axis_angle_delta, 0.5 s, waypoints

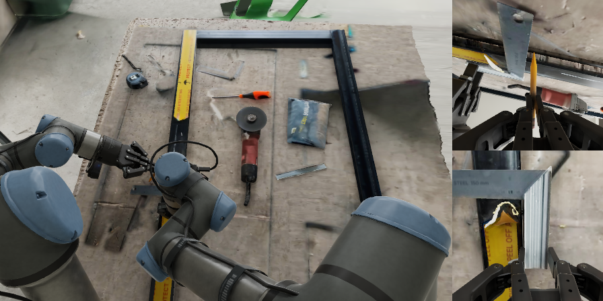R 456 104 47, 3 0 -100, 4 -100 0, 32. L 587 207 101, -3 -84 -54, 97 10 -21, 7. Camera 75 -35 1014, 54 4 -84, 6 -100 0

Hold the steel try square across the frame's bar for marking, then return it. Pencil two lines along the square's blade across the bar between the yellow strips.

right position: 0.0 0.5 -0.2; rotation: -0.64 0.77 0.01 0.2; gripper: 0.0
left position: -0.2 -0.7 -0.3; rotation: 0.35 0.03 -0.94 0.1; gripper: 0.0
